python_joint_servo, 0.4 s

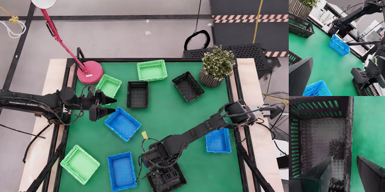R joints 26 125 95 -46 -14 3, -235 -54 49, -31 11 -94, 87 43 -23, 30. L joints 4 42 12 22 3 -38, 6 156 211, 1 -99 -13, -78 -9 62, 79. Camera -310 -11 1049, 40 4 -92, 2 -100 -3
right.servo_j([0.446, 2.176, 1.655, -0.807, -0.237, 0.048])
right.gripper.move(0.030)
left.servo_j([0.065, 0.734, 0.211, 0.381, 0.054, -0.657])
left.gripper.move(0.079)

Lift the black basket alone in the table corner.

right.servo_j([0.451, 2.197, 1.645, -0.773, -0.235, 0.062])
right.gripper.move(0.000)
left.servo_j([0.105, 1.108, 0.434, 0.414, 0.113, -1.347])
